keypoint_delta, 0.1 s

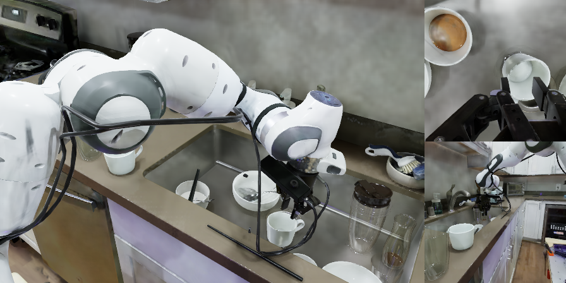R 206 643 680, -9 99 8, -58 -12 81, 32. Camera 623, 0 53 85, 100 0 0

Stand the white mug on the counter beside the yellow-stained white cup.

R517523516495499497516503499
